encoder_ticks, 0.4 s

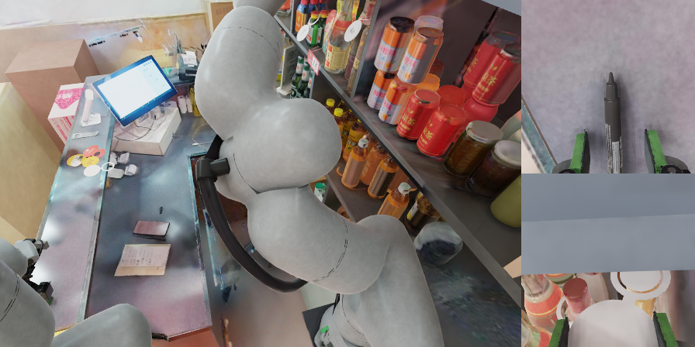R joints -108 -51 71 -89 -3 111 61, 586 -451 935, 7 -90 -44, -100 -7 -2, 62. L joints 19 11 20 -156 -12 164 65, 292 533 317, -1 -1 -100, -25 -97 1, 44. Camera -129 6 1144, 65 -18 -74, -26 -97 0
817,1469,2861,1039,2010,3316,2747,62,2262,2175,2279,279,1914,3918,2790,44

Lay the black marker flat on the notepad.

820,1471,2861,1042,2006,3310,2736,45,2274,2171,2267,271,1908,3934,2796,45
